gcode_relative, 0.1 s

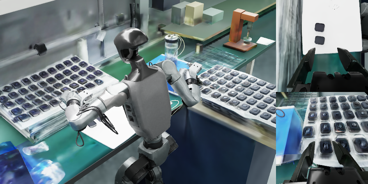R 15 -442 114, 3 -78 -62, -100 -2 -2, 47. L 206 157 104, 3 -54 -84, -100 -7 1, 59. Camera -911 885 1084, 61 -58 -54, -69 -72 0

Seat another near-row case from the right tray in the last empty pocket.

T1 G91 G1 X-0.2 Y-0.1 Z0.4 A0.0 B0.1 C-0.2 S46.4
T2 G91 G1 X0.0 Y0.0 Z0.0 A0.0 B0.0 C0.0 S59.9
